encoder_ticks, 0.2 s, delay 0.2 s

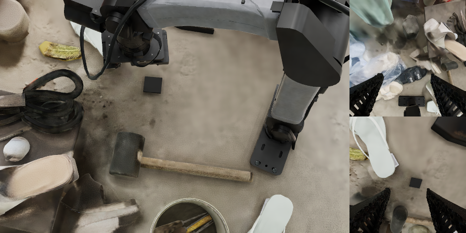R joints 4 99 76 -62 5 64, 330 -222 95, 8 -9 -99, -88 -48 -3, 74. L joints 12 76 99 -85 6 10, 268 273 313, 48 0 -88, 1 -100 1, 94. Camera 148 27 761, 9 -24 -97, -92 -40 1
2092,3180,2917,1337,2107,2779,74,2189,2912,3176,1081,2120,2159,94

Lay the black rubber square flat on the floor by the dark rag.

2085,3161,2824,1369,2063,2895,74,2189,2912,3176,1081,2120,2159,94
